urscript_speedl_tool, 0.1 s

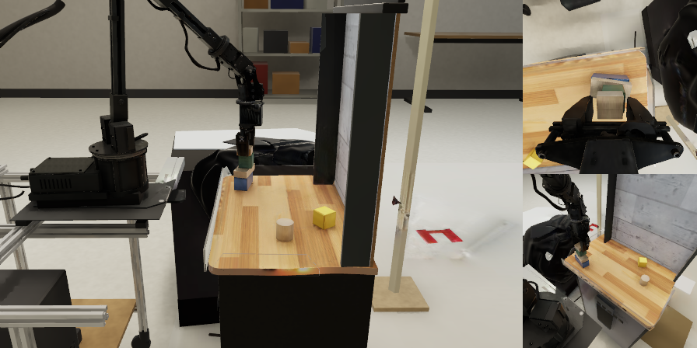R -33 268 894, 0 100 -1, 13 1 99, 39. Camera 359, 0 35 94, 100 0 0

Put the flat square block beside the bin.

speedl(in_tool([-0.005, 0.006, 0.003, 0.01, 0.01, 0.09]), a=5)
rq_move(168)
